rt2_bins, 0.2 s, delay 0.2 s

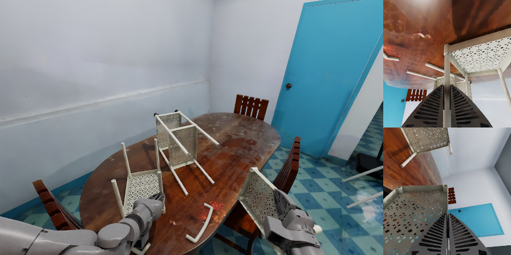R 455 -309 248, 98 -16 -12, 8 -22 97, 2. L 527 155 136, 85 -15 -50, 17 98 0, 13. Base. Camera 45 24 729, 89 -1 -45, 0 -100 1

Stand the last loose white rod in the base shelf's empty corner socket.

0 128 128 128 128 128 128 255 127 129 123 128 129 128 255 128 128 128
